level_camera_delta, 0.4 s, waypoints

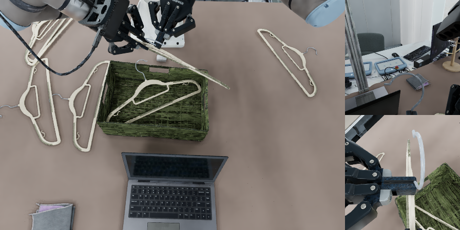R -51 469 428, 67 74 11, -41 48 -77, 12. L -12 423 391, -42 47 -78, -88 1 48, 3. Camera 824, 5 91 42, 100 -5 0

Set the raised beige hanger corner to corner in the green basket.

R503502501500500500488 L501501500500500500497
